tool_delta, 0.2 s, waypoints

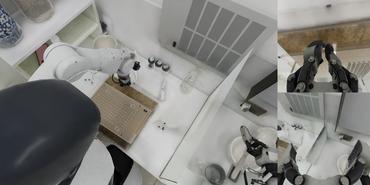R 387 525 110, 20 26 94, 98 3 -22, 120. L -84 934 476, -1 100 0, 75 1 -67, 4. Camera 999, 0 91 41, 100 0 0

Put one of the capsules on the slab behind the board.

L505555506500500489496
